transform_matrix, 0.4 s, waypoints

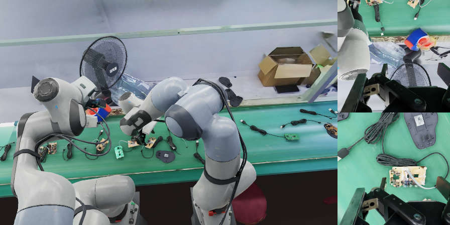R 356 73 47, -20 -24 -95, -85 52 5, 88. L 352 288 404, 47 1 -88, 1 100 1, 88. Camera -194 -30 1113, 56 -2 -82, -7 -100 -3
right matrix: -0.483 -0.853 -0.196 0.356 -0.821 0.520 -0.238 0.073 0.305 0.046 -0.951 0.047; gripper: 0.088
left matrix: -0.880 0.006 0.474 0.352 0.010 1.000 0.006 0.288 -0.474 0.010 -0.880 0.404; gripper: 0.088

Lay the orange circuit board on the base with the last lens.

right matrix: -0.487 -0.853 -0.187 0.352 -0.820 0.520 -0.238 0.068 0.300 0.037 -0.953 0.018
